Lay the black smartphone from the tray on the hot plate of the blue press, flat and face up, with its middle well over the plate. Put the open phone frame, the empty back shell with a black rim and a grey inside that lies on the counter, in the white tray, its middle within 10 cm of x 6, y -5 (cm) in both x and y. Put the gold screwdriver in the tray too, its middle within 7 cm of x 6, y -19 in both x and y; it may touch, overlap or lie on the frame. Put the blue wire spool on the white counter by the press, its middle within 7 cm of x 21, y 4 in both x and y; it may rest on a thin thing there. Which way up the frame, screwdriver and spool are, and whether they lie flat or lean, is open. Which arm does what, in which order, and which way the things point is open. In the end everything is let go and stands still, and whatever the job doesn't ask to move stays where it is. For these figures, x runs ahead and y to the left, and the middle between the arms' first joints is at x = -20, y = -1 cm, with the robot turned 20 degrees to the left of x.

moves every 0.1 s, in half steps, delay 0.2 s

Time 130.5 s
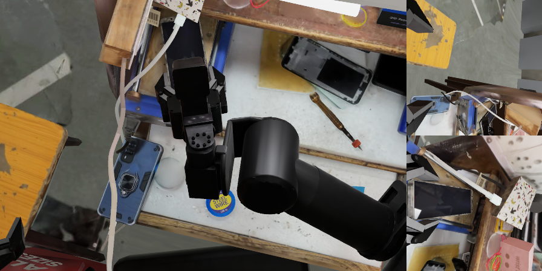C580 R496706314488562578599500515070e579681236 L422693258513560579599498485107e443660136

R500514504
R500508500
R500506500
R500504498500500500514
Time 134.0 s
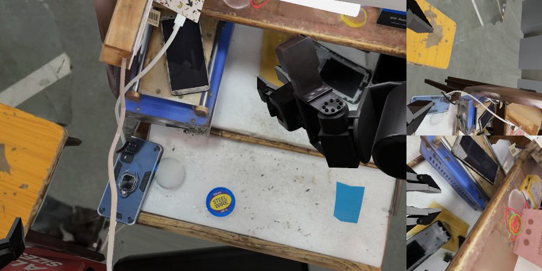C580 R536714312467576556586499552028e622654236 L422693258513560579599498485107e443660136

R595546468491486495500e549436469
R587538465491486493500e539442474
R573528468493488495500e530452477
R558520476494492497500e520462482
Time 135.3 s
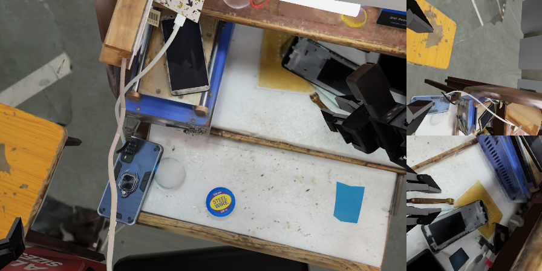C580 R562726302463582544577500564028e635637228 L422693258513560579599498485107e443660136

R498524500
R498522498
R498522498
R498520498
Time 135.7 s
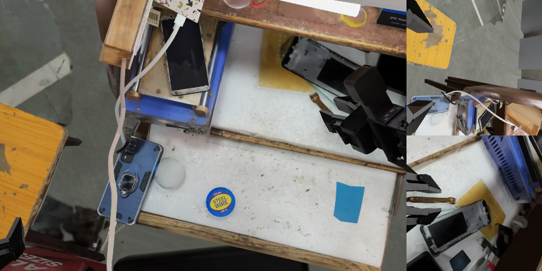C580 R562730302463582544576500565028e634639228 L422693258513560579599498485107e443660136

R498518498
R498512500
R498506500
R498502500500500500472
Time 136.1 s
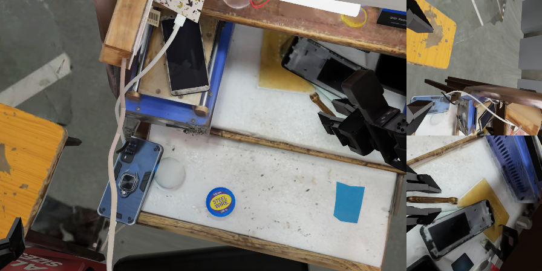C580 R562733302463582544576500565028e633640228 L422693258513560579599498485107e443660136

R498502500500500500472
R498502500500500500483
R500502500500500500488
R500502500500500500488
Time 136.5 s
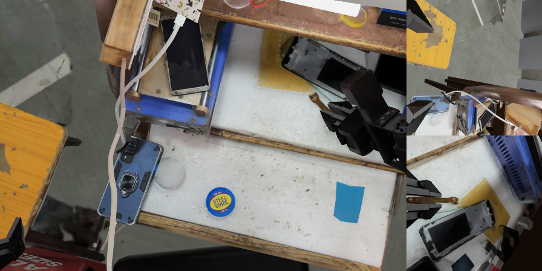C580 R562733302463582544576500565013e633640228 L422693258513560579599498485107e443660136

R500500500500500500488
R501476490500496500490
R500452482500494500490
R501432450504478498490
R501428419506464497490
R503440411504466498490
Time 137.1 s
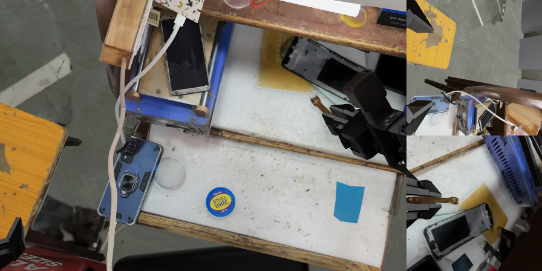C580 R562725298460582542571499570013e636633226 L422693258513560579599498485107e443660136

R503452419502472498490
R501472454502484498490
R500490484
hold
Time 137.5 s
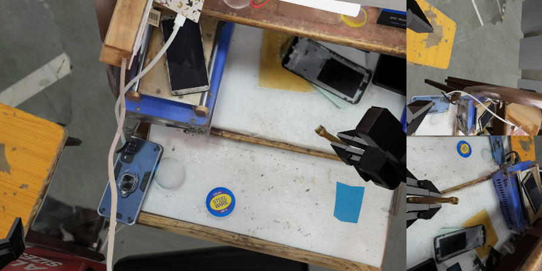C580 R562716283454582535556496583013e640620221 L422693258513560579599498485107e443660136

hold
hold
R503512490e500502498
R510548459502494498490e499510494
R515588412501488494490e501522490
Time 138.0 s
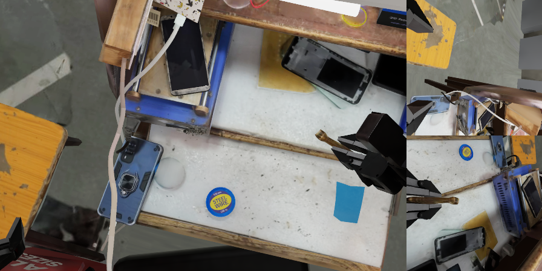C580 R562716282454581535556495583013e640619220 L422693258513560579599498485107e443660136

R510608364500484496490e500528484
R498600333496482500490e500530478
R496576333492484503490e499524476
R495544378492488503490e500514482
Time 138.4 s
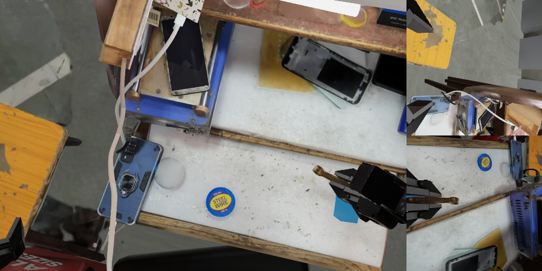C580 R564734261452581533546491589013e640622218 L422693258513560579599498485107e443660136

R498520442494496503490e501506490
R499504488
hold
hold
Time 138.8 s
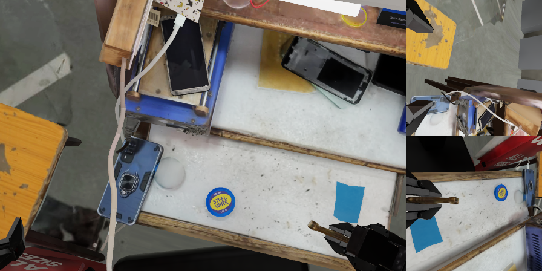C580 R563739246449581528541495591013e640625215 L422693258513560579599498485107e443660136

hold
R500508502
R500516500
R498520500
R498520498
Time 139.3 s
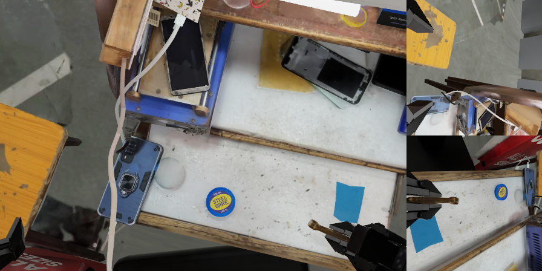C580 R563741246449581528542494591013e640626215 L422693258513560579599498485107e443660136

R498520498
R500520498
R500516498
R500514498
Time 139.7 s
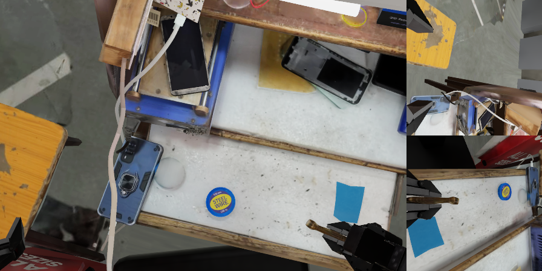C580 R563745246449581528542494591013e639630215 L422693258513560579599498485107e443660136

R498510498
R498506498
R498502498500498500516
R498500498500498500516
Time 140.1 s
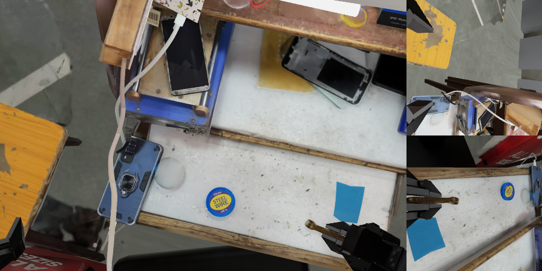C580 R563747246449581528542494591013e639631214 L422693258513560579599498485107e443660136

R500500498500500500514
R500500500500500500505
hold
hold
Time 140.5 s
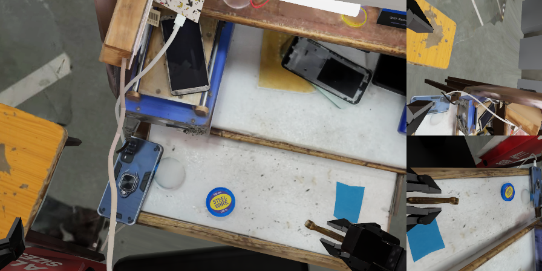C580 R563747246449581528541494591028e639631214 L422693258513560579599498485107e443660136

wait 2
R492476503500504500506
R485450506500508500506
R450434517502520502533
R419432529502532502530
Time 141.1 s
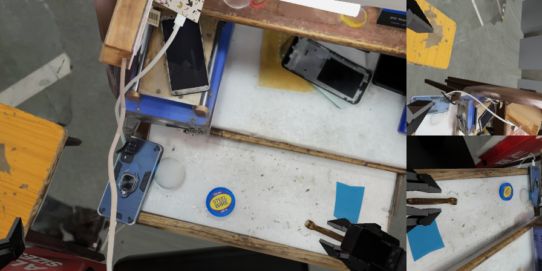C580 R562742246450581529544495590033e639631215 L422693258513560579599498485107e443660136

R406436526500532504540
R418442525503528506525
R453468515502514504515
R483488506
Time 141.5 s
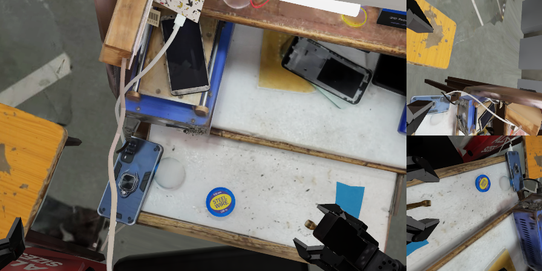C580 R546730251458581541564495577079e638633215 L422693258513560579599498485107e443660136

hold
hold
hold
R496502504500502500500e498508500
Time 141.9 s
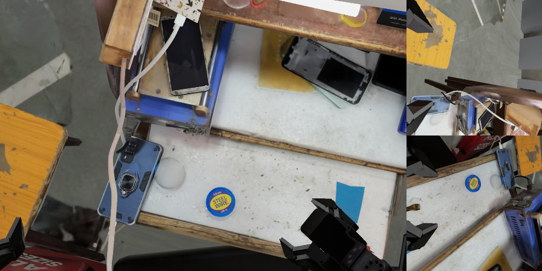C580 R545729252457580541564495576081e637637215 L422693258513560579599498485107e443660136

R485510514502508502500e490530497
R469520525504516502500e477562494
R451530531504524502500e461588494
R433532533502528504500e445604494
R421532531501528506500e431608493
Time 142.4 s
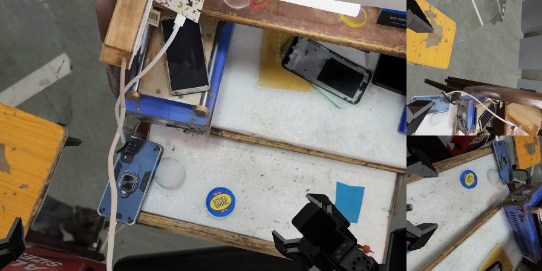C580 R539733256462579548572493569081e632647215 L422693258513560579599498485107e443660136

R412528527500528504500e419606493
R410522524498528502500e409598496
R409512516496524502500e407584496
R419506511496518502500e417566497
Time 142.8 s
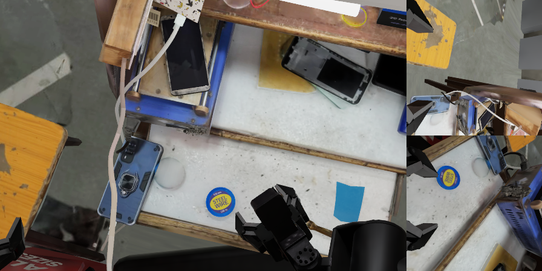C580 R521739262472579555586495551081e616668213 L422693258513560579599498485107e443660136

R434500505498514502500e433546497
R460500502498508500500e458528498
R482502498e482512500
hold
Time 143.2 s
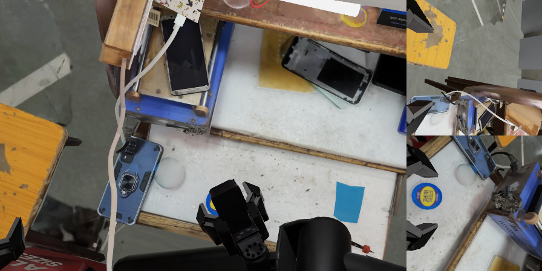C580 R510739263476579556590496544081e605677213 L422693258513560579599498485107e443660136

hold
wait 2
R500508500
R500516500
R500520500
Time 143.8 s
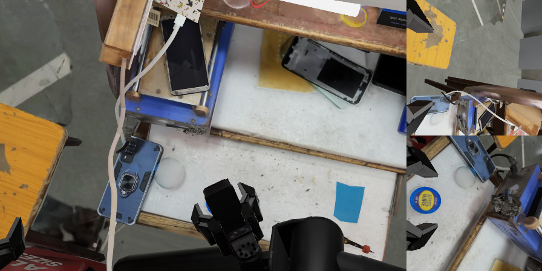C580 R510740264477580556590496543081e604678213 L422693258513560579599498485107e443660136

R500520498
R500522498
R500522496
R500518496
